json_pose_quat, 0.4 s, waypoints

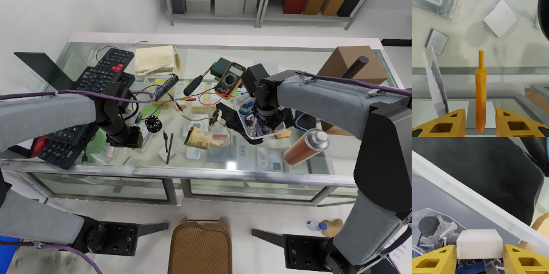R 397 -186 44, 27 -33 -90, -72 -69 3, 34. L 286 282 15, 2 1 -100, 1 -100 -1, 20. Camera 67 4 585, 42 4 -91, 6 -100 -2
{"right": {"position": [0.397, -0.186, 0.044], "rotation": [0.100, 0.899, -0.380, 0.195], "gripper": 0.034}, "left": {"position": [0.286, 0.282, 0.015], "rotation": [0.004, -1.000, -0.005, -0.009], "gripper": 0.020}}

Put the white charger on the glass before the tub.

{"right": {"position": [0.395, -0.186, 0.086], "rotation": [0.100, 0.900, -0.378, 0.195], "gripper": 0.031}, "left": {"position": [0.284, 0.282, 0.085], "rotation": [0.004, -1.000, -0.005, -0.015], "gripper": 0.021}}
